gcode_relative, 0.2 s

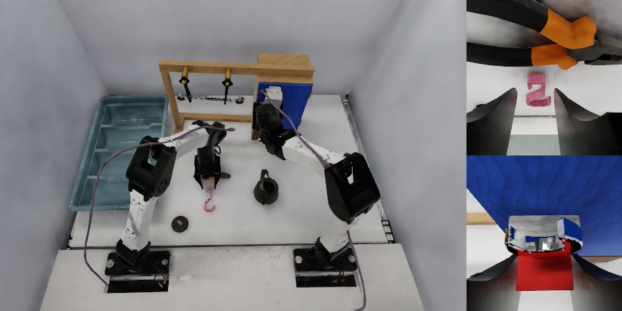R 473 -130 185, 93 -6 -35, -6 -100 0, 46. L 273 84 28, -17 0 -98, 3 -100 0, 45. Camera -167 10 942, 53 -2 -85, -2 -100 1

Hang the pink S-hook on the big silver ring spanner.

T1 G91 G1 X0.0 Y0.0 Z0.0 A0.0 B0.0 C0.0 S0.8
T2 G91 G1 X0.1 Y-0.3 Z0.2 A0.0 B0.0 C0.0 S45.4
